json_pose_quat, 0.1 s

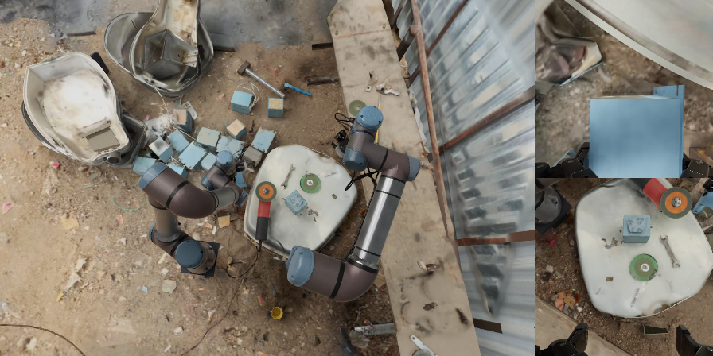R 446 -279 424, -1 0 -100, 71 71 -1, 88. L 433 228 -56, -1 0 -100, -96 -27 1, 79. Camera -58 -27 1615, 30 4 -95, 13 -99 0
{"right": {"position": [0.446, -0.279, 0.424], "rotation": [0.002, -0.383, -0.924, 0.003], "gripper": 0.088}, "left": {"position": [0.433, 0.228, -0.056], "rotation": [0.002, 0.798, -0.603, -0.002], "gripper": 0.079}}

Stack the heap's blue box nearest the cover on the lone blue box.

{"right": {"rotation": [0.002, -0.383, -0.924, 0.002], "gripper": 0.087}, "left": {"position": [0.434, 0.228, -0.053], "gripper": 0.038}}
